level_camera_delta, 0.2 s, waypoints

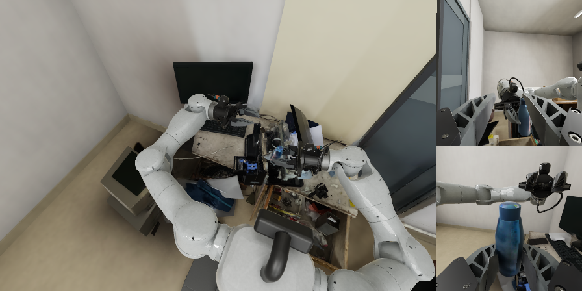R 221 667 426, -95 20 24, 24 0 97, 28. L 134 565 526, 84 -24 -48, -50 -1 -87, 39. Camera 1028, 0 81 58, 100 0 0

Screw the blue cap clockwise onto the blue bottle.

R500500490500504500472 L497497500500500500501
